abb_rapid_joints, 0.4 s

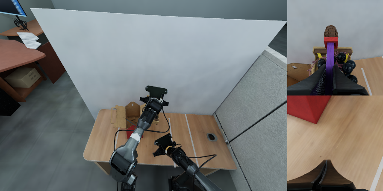R joints 35 54 -25 -5 32 8, 190 -30 112, 49 31 -81, 53 -85 0, 0. L joints -31 84 -100 21 66 -22, 375 34 376, 76 -5 -64, -10 -99 -4, 11. Camera -120 79 924, 69 3 -72, 8 -100 3
T_ROB_R: MoveAbsJ [34.7,53.5,-25.0,-5.4,32.3,7.7], vmax, fine, tool0;
T_ROB_R: g_MoveTo 0.0;
T_ROB_L: MoveAbsJ [-31.1,83.8,-99.9,20.5,65.7,-22.2], vmax, fine, tool0;
T_ROB_L: g_MoveTo 10.9;

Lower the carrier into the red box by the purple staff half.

T_ROB_L: MoveAbsJ [-28.1,78.3,-95.7,29.5,65.5,-31.6], vmax, fine, tool0;
T_ROB_L: g_MoveTo 0.0;
